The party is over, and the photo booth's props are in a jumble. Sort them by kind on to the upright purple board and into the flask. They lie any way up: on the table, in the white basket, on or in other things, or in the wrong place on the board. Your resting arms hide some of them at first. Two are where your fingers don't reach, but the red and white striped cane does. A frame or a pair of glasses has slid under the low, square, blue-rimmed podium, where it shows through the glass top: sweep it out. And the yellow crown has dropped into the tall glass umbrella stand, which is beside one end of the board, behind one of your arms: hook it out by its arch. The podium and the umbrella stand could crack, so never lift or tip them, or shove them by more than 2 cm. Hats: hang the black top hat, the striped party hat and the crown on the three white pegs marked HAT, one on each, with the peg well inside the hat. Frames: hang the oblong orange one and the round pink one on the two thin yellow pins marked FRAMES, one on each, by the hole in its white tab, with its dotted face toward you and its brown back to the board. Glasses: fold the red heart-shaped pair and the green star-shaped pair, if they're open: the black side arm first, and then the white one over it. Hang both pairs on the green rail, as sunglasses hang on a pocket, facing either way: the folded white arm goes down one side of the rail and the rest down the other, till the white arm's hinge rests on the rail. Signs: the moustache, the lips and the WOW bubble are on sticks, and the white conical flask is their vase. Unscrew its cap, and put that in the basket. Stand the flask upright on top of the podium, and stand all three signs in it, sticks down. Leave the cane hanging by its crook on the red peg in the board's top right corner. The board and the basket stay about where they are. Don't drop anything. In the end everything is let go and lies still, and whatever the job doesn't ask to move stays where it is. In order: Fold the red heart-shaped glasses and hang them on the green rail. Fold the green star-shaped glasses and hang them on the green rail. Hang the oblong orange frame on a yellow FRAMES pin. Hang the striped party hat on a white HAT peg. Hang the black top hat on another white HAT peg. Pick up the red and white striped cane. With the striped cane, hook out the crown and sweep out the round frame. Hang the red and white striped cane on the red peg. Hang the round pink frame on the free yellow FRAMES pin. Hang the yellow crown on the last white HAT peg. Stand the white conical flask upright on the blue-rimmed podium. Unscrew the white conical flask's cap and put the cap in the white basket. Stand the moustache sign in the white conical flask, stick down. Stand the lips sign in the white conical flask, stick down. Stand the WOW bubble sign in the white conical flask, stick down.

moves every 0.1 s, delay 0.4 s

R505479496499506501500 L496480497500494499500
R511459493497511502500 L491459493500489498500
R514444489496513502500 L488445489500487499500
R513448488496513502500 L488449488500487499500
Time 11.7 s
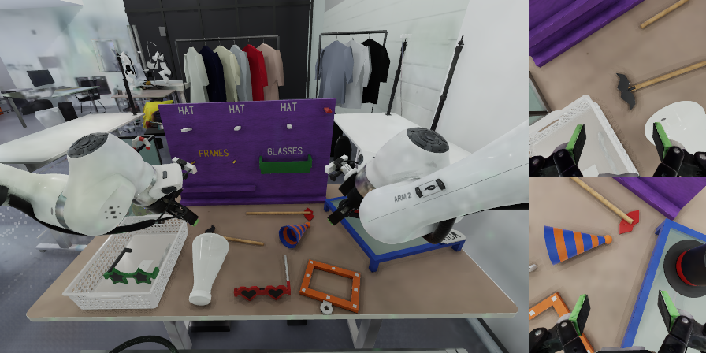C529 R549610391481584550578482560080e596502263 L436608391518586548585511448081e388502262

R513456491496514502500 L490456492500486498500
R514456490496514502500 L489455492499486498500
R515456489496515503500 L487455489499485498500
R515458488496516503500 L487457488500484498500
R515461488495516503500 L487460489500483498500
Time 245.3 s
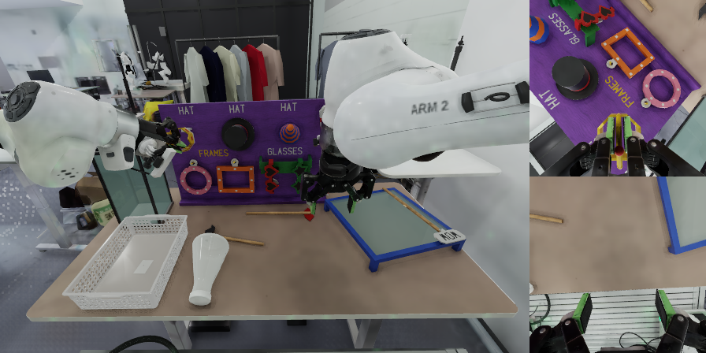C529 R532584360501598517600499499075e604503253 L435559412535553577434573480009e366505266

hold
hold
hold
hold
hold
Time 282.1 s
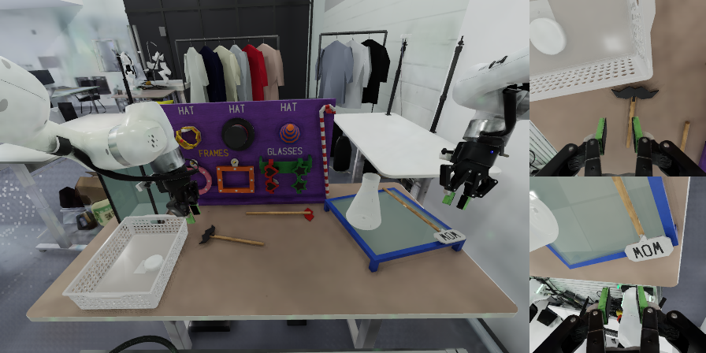C529 R624599381471592472596526487031e604505292 L440613396521598495520501598031e397504292

R509504492509491493500 L508507506
R508503494507493494500 L506505506
R505502497504496497500 L504502502
R503502497504497498500 L503503502500501499500
R505501497505496497500 L504504503
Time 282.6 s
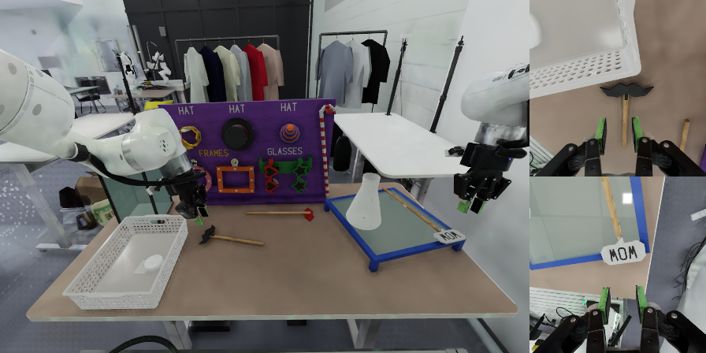C529 R631600377490599487599512510031e602502276 L445618400523597494523501597031e400506297

R506501495506495496500 L505505504
R505501494505495496500 L505505504500501499500
R505502497505496496500 L505503503
R502502498503498498500 L502502502
hold
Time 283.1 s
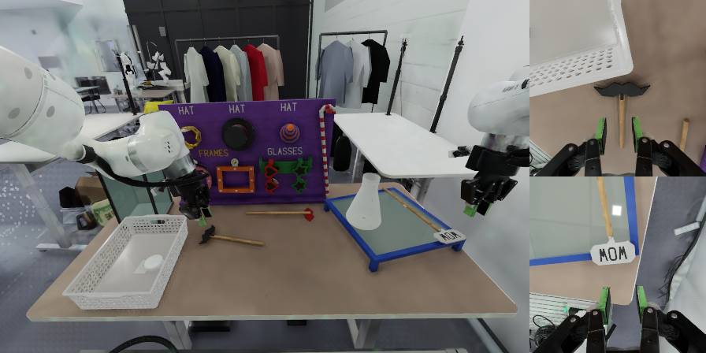C529 R634601375497600496598504519031e602502269 L447620401524597494524500597031e401507299

hold
hold
hold
L504514499
L507524498
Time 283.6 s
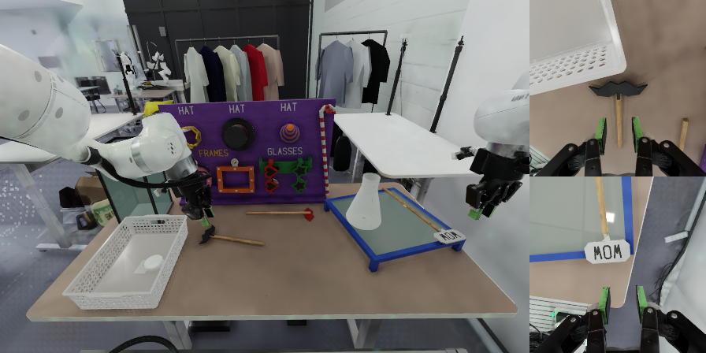C529 R635601374500600500597500522031e601502264 L448621402525597494525500597031e403508301

L509528499
L506517500
L503510500
L502510499
L502512500
L502510500
L501507500
